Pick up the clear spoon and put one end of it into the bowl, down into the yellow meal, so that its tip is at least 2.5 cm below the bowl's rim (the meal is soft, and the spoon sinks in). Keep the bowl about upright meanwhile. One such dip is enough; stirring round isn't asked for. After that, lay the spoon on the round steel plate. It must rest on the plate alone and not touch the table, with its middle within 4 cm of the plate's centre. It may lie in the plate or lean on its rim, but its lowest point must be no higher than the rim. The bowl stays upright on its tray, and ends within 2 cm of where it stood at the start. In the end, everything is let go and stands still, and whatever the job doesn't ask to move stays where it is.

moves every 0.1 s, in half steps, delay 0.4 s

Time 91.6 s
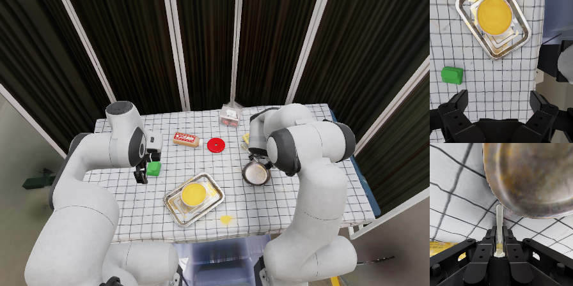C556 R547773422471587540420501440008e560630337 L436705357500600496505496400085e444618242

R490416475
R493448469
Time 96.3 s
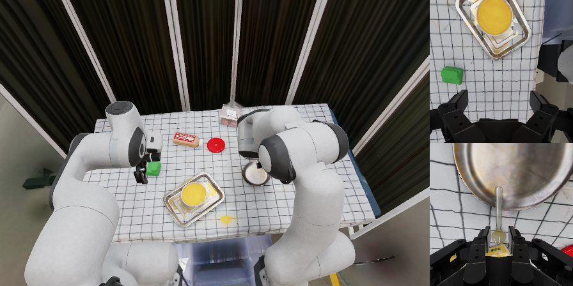C556 R550767417492591541402501480026e554627333 L436705357500600496505496400085e444618242

R500524500
R498522502
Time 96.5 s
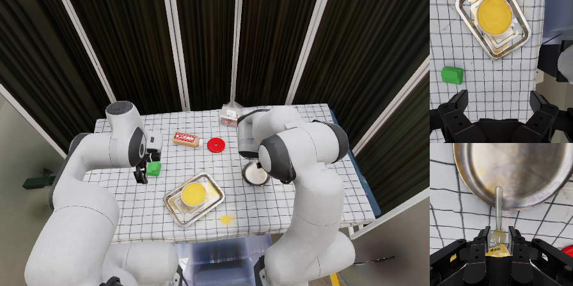C556 R550767417492591541402501480026e554627333 L436705357500600496505496400085e444618242

R495520506
R495518506
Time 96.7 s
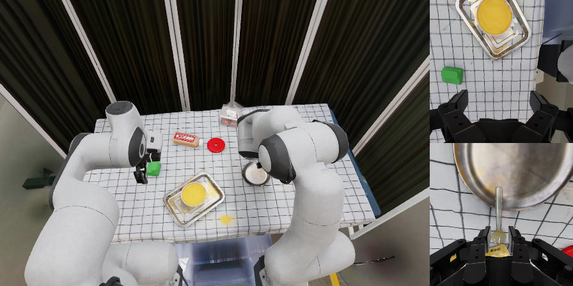C556 R550767417493591541402501480026e553627333 L436705357500600496505496400085e444618242

R497518506
R497520506
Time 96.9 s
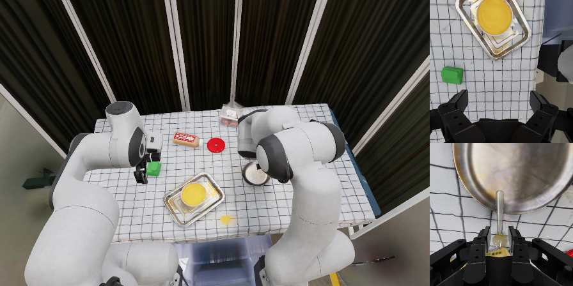C556 R551769416494591540402502481026e552628334 L436705357500600496505496400085e444618242

R495516506
R495510508
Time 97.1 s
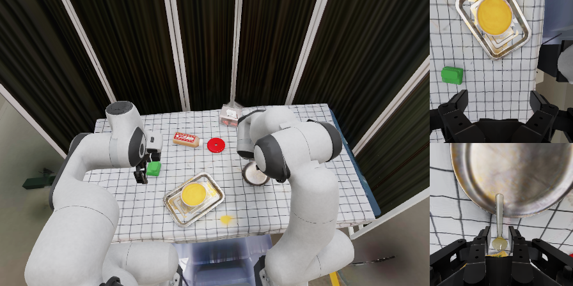C556 R551771416494592540402502481026e551629335 L436705357500600496505496400085e444618242

R495504508504498504500
R495500508503500506500
